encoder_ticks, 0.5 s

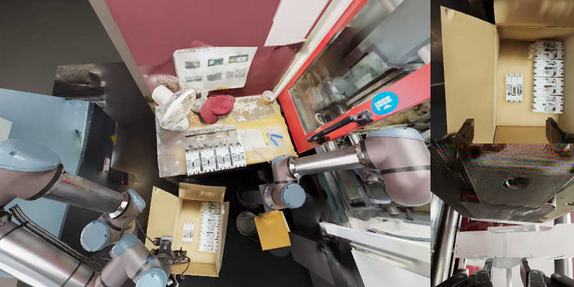R joints -8 -63 115 -233 -68 86, 129 -1156 333, 22 -98 1, 8 3 100, 37. L joints -51 -115 139 -114 -90 54, -131 170 122, 0 0 -100, -25 -97 0, 88. Camera 76 -3 974, 31 -14 -94, -17 -98 8
1955,1333,3359,-605,1269,3028,37,1471,744,3628,750,1029,2668,88

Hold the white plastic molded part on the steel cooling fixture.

2004,1090,3634,-687,931,2773,0,1471,744,3628,750,1029,2668,88
